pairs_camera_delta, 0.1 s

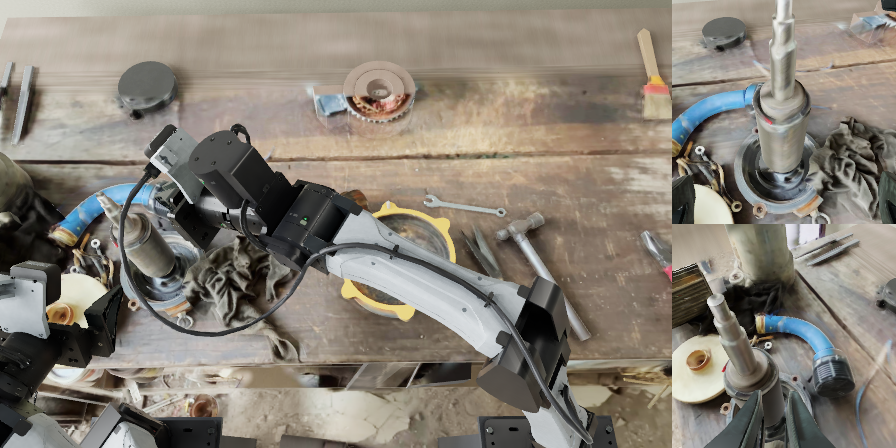R -220 -37 656, -82 -13 55, 44 -77 47, 14. L -323 84 635, 15 -59 80, 99 12 -9, 90. Camera 870, -2 -40 -92

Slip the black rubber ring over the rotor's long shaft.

R: position x=+10 y=-1 z=+13 rotation rx=+0.2 ry=+1.5 rz=-0.4 grip=-2 | L: position x=+0 y=+0 z=+0
